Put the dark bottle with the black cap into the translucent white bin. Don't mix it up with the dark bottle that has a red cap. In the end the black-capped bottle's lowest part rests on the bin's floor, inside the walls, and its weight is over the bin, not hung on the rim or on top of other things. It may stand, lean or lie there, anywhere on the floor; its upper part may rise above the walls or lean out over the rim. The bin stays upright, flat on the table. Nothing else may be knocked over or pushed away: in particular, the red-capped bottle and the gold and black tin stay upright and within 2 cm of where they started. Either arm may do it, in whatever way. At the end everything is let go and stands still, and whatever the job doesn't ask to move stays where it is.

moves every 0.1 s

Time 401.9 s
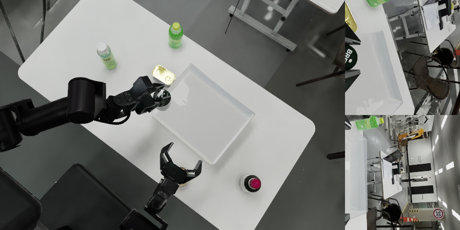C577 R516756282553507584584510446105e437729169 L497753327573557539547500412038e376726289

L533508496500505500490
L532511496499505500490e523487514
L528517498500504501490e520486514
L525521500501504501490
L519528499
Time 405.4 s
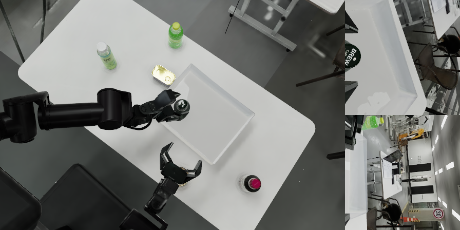C577 R516756282553507584584510446105e437729169 L512776323575558533540499409070e389718295

L480462493e468498523
L477456491
L479456490
L480462492
L489479496
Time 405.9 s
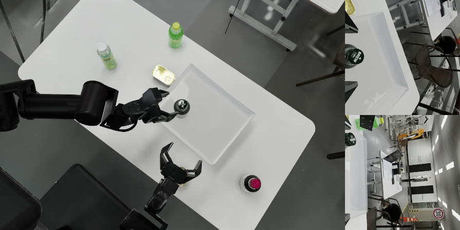C577 R516756282553507584584510446105e437729169 L502758318575557533540500408070e376718302

L497492500
hold
hold
hold
hold
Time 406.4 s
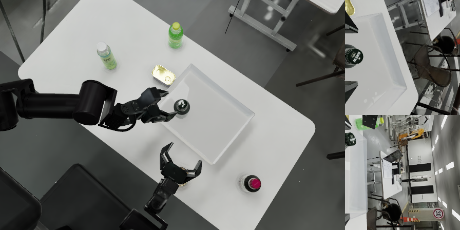C577 R516756282553507584584510446105e437729169 L502757318575557533540500408070e375717303

hold
hold
hold
hold
hold
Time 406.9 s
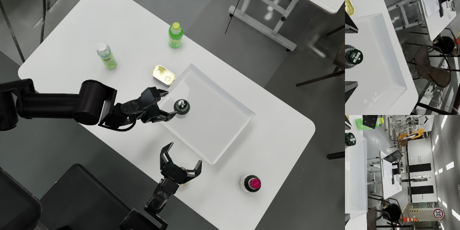C577 R516756282553507584584510446105e437729169 L502757318575557533540500408070e375717303

hold
hold
hold
hold
